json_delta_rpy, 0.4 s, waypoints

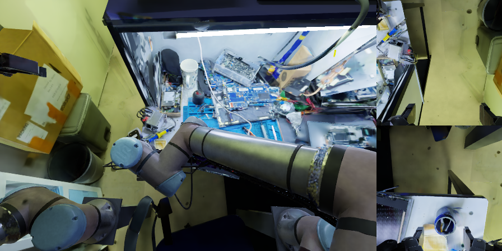R 262 184 64, 26 1 -97, -7 100 -1, 58. L 366 448 433, 49 -2 -87, 2 100 -1, 88. Camera 81 14 748, 42 4 -90, 5 -100 -2

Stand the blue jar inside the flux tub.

{"right": {"position": {"x": 1.8, "y": 3.3, "z": -35.3}, "rotation": {"roll": 0.1, "pitch": -0.2, "yaw": -0.4}, "grip": 0.66}}
